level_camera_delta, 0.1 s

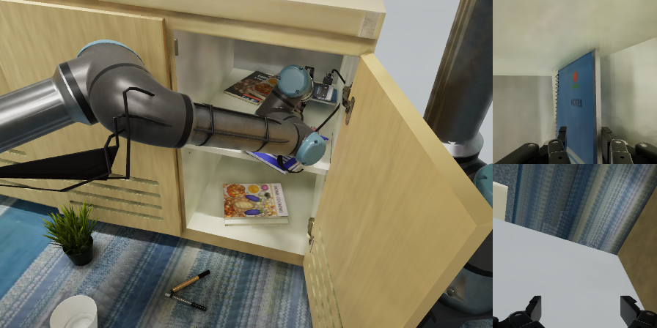R 764 136 783, -3 88 47, -100 1 -9, 88. L 227 511 1012, 30 51 81, -18 86 -48, 40. Camera 1006, 4 63 78, 100 -6 0

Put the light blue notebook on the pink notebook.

L500479503508500497499
